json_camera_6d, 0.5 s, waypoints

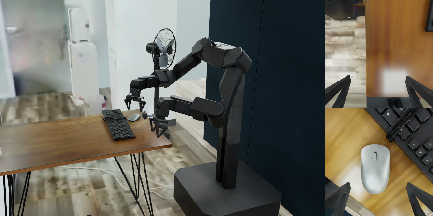R -185 11 2106, -10 98 15, -90 -16 41, 90. L -37 136 1743, -26 93 24, -34 -32 88, 89. Camera 795, 0 -94 -34
{"right": {"position": [-0.185, 0.011, 2.106], "rotation": [-0.426, 0.093, -0.900, -0.899, -0.156, 0.410], "gripper": 0.090}, "left": {"position": [-0.037, 0.136, 1.743], "rotation": [-0.902, -0.151, -0.405, -0.343, -0.322, 0.882], "gripper": 0.089}}

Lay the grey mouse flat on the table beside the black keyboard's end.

{"right": {"position": [-0.187, 0.053, 2.097], "rotation": [-0.424, 0.087, -0.901, -0.900, -0.154, 0.408], "gripper": 0.090}, "left": {"position": [-0.037, 0.135, 1.743], "rotation": [-0.902, -0.149, -0.406, -0.344, -0.322, 0.882], "gripper": 0.090}}
